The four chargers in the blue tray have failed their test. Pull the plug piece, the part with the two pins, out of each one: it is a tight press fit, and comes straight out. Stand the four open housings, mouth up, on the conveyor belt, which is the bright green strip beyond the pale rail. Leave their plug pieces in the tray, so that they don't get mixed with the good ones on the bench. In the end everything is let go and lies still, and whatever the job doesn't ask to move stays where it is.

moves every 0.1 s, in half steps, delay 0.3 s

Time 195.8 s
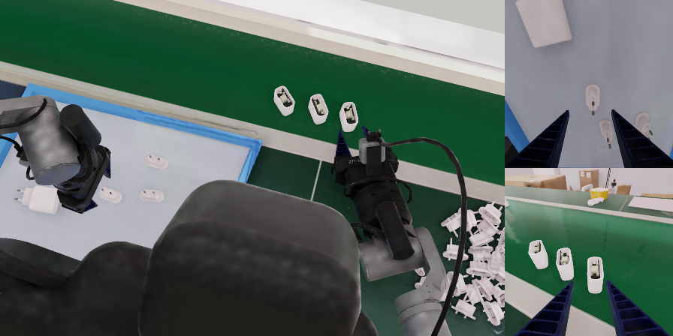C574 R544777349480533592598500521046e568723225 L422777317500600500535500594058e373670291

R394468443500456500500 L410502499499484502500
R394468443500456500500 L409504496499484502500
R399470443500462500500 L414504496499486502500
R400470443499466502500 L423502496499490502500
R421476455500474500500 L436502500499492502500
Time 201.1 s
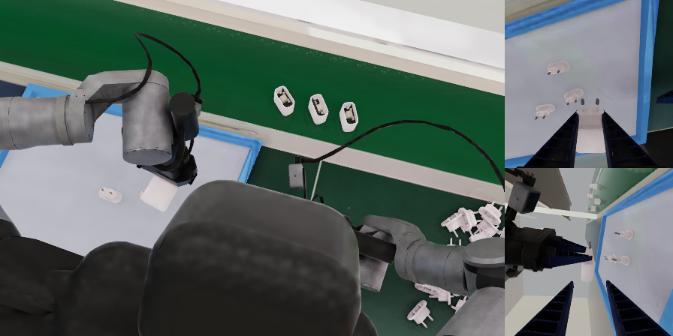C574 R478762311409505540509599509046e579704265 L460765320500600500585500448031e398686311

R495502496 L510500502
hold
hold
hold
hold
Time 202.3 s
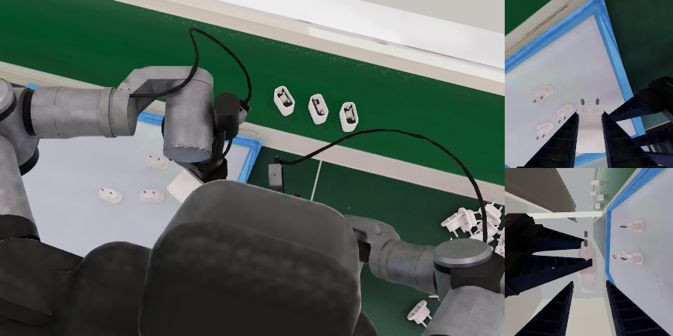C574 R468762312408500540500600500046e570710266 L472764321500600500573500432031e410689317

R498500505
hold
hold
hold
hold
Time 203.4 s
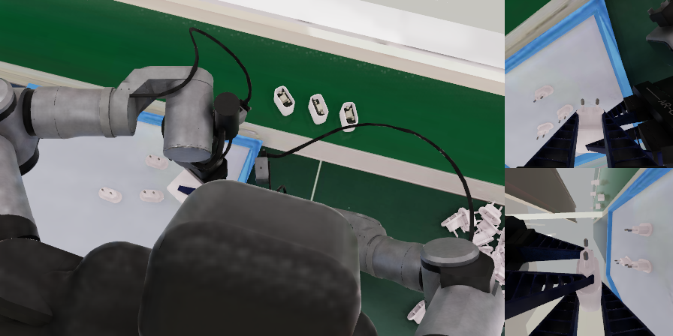C574 R463762315408500540500600500026e567712266 L472764321500600500573500432031e411689317

R494500495 L505500504
R489500491 L509500509
R485498484 L513498515
R483496479 L518496519
R479496475 L523496522e514482513
R476496471 L526494525504498495490e514478513
R487498485 L509500515
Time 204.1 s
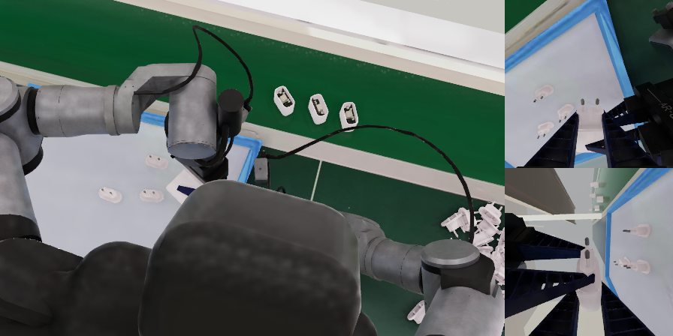C574 R463763315409501542501600500026e567712265 L472765322498600498573500432031e412689317

R492500490 L508502512
R494498495 L506500505
R496498498
hold
hold
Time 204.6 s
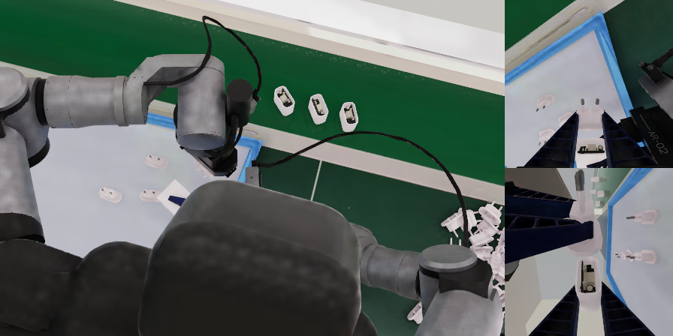C574 R459762310408500540500600500026e566714264 L476764326500600500573500432031e415686319

hold
R523498480 L491500509
R547498460 L481500518
R587506469503506488490 L466500526
R611506489508510477490 L459502527
R622508527517516464490 L447504505
R617506551521520455490 L441506480
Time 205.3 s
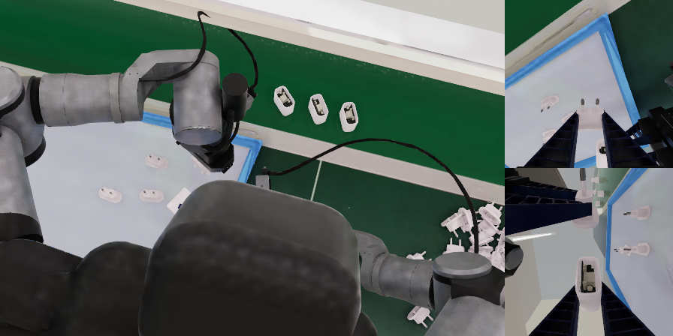C574 R466762306409501541502600501026e573712260 L474764328500600500573500432031e413685319

R611504560523522449490 L447506456
R605504559524524447490 L454506446
R600502559524524447490 L458506439
R600502557524526447490 L458508439
R601502557526528448490 L459508440
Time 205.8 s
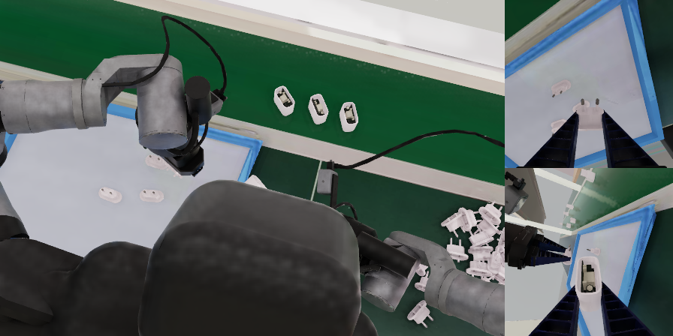C574 R497766315423528558543589515026e591702246 L461765325500600500574500432031e401683314

R603502558526528448490 L458508437
R609504559524528447490e431552435 L460516438
R609506559524526447490e427548458 L461524440
R613508561524526447490 L466540449e471522463
R621512562523526449490 L473552459e477532463
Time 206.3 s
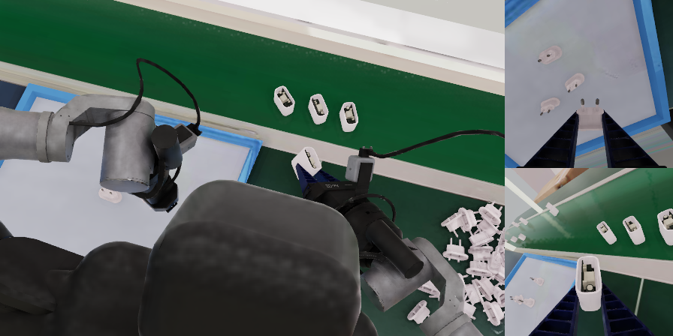C574 R523768330458542580584551518026e583713221 L450767310500600500574500432031e390681308

R617526562519522458490 L485558471
R611536564516518465490 L491560485
R580564561507510481490 L494554493
R550588554 L495546496
R524578535 L496532498
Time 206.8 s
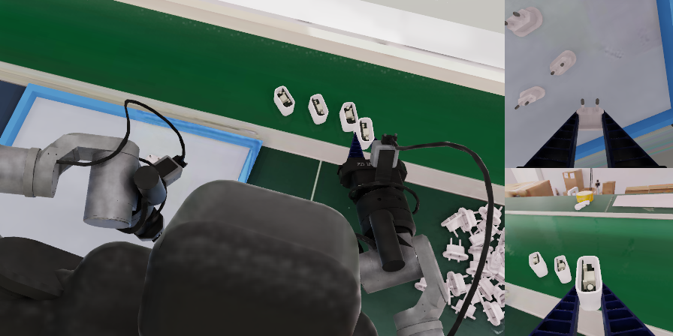C574 R552772347494534594600505505026e565724219 L444779300500600500573500432031e385686300

R509558519 L496524498
R501534512 L497516501
R503520508 L498512499
R503508503 L498506499
hold
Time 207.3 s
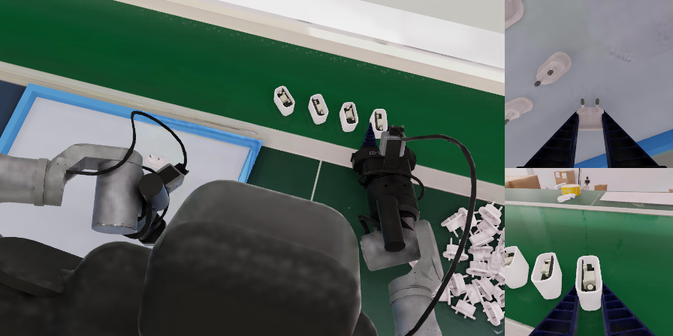C574 R560788357498533594600501502026e559726233 L444788300500600500574500432031e386691298

hold
hold
R500500500501500498521 L498500499500502500528
R500500500501500498521 L500500500500502500528
R500500500500500500517 L500500500500500500523
L500500500500500500505
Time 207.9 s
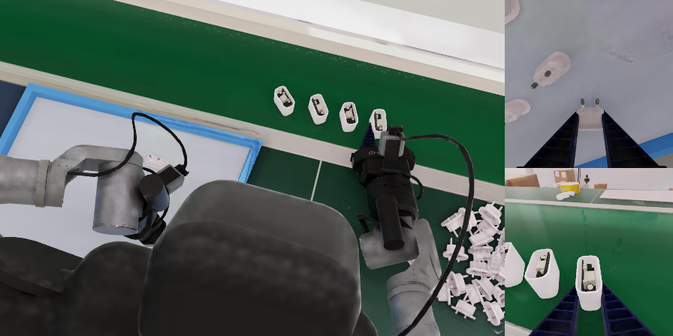C574 R561790358498533594600500502027e558727235 L444789300500600500573500432033e387692298

hold
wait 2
R499478478 L500480500
R500456456 L500458500
R501430435 L502436505
R498410422 L503422503
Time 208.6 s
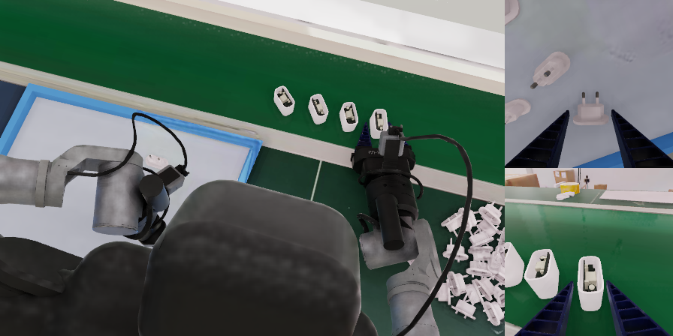C574 R561789357498533594600500502046e559726233 L444788299500600499573500432058e386691298

R496416432 L505430504
R494430451 L505444504
R496462474 L503470503
R501486494 L503490503e497502497
Le498508495
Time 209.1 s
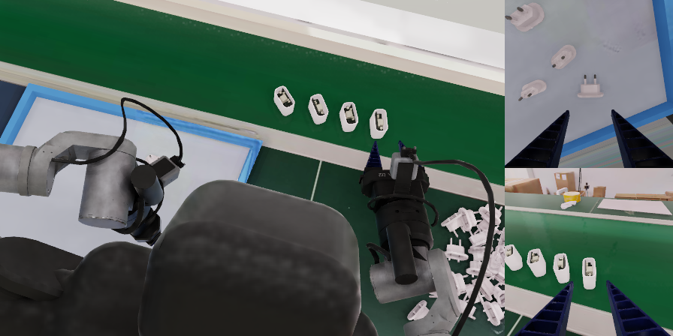C574 R561772341499533594600500502046e565722213 L443773299500600499573500432058e384684301

hold
hold
hold
hold
hold
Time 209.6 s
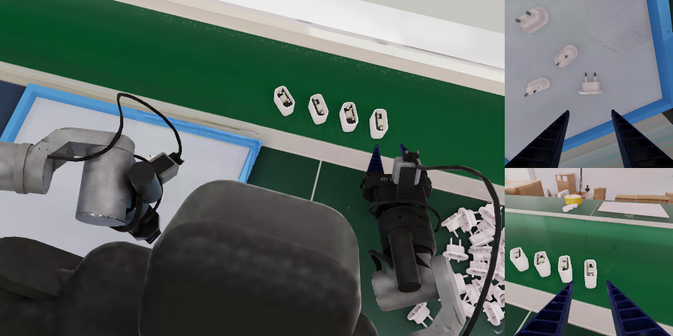C574 R561769339498533594600500502046e567721209 L444770299500600500573500432058e383683300

hold
hold
hold
hold
hold
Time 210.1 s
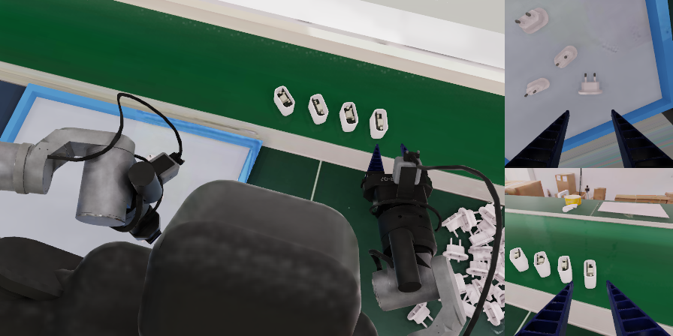C574 R561769339498533595600500502046e567721209 L444770300500600500573500432058e383683300

hold
hold
hold
hold
hold
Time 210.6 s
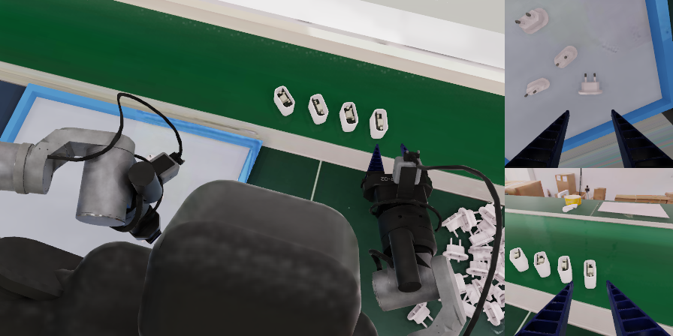C574 R561768339498533595600500502046e567721209 L444770300500600500573500432058e383683300

done
